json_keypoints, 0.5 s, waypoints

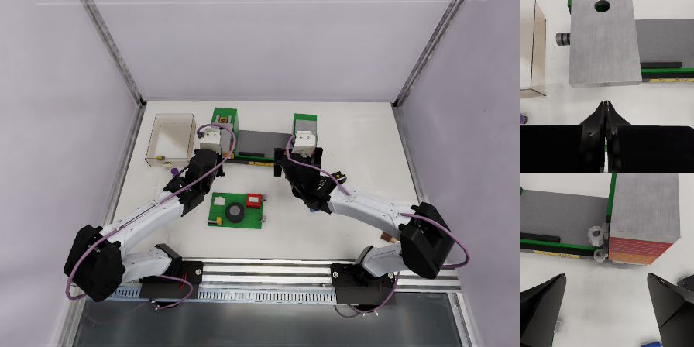R 325 -88 175, 92 2 -39, 3 -100 2, 89. L 333 166 176, 92 -9 -37, -9 -100 0, 0. Camera -173 12 956, 50 1 -87, 2 -100 -1
{"right": {"points": [214.3, -91.0, 222.0, 323.1, -33.8, 174.6, 326.5, -142.7, 176.2]}, "left": {"points": [222.5, 177.0, 220.6, 332.5, 156.3, 176.2, 334.4, 176.2, 176.1]}}

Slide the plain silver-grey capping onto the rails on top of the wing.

{"right": {"points": [214.3, -91.1, 221.9, 323.1, -33.8, 174.5, 326.5, -142.9, 176.1]}, "left": {"points": [226.3, 178.1, 222.9, 336.5, 155.8, 179.6, 338.7, 175.7, 179.5]}}
